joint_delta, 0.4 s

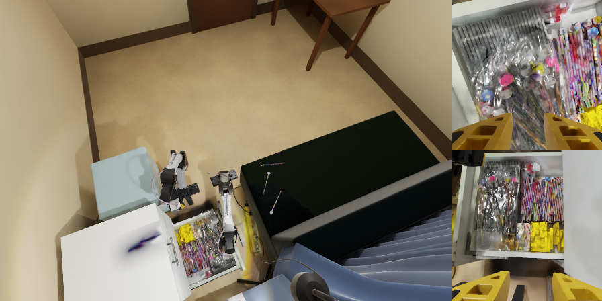R joints -26 63 95 -90 -15 -22, 199 -210 526, 57 1 -82, 1 -100 -1, 31. L joints -17 131 113 -53 16 -5, 488 -37 276, 24 -35 -91, -29 -92 28, 22. Camera 609 -64 1914, -43 17 -89, 36 93 0

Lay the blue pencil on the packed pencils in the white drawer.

R700548507533628667499 L563454502423539632506
